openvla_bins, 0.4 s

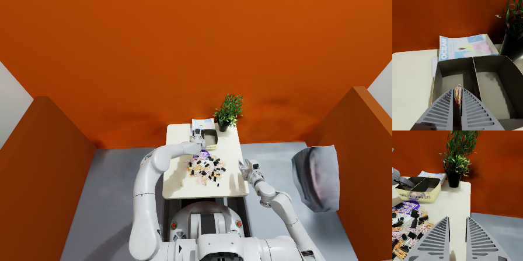R 291 194 1254, -13 -33 93, 99 -14 8, 35. L 16 69 1450, 5 -6 100, 100 5 -5, 15. Camera 1238, -1 -62 -79

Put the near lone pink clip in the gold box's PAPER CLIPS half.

128 128 128 128 128 128 78 125 135 72 126 126 125 35
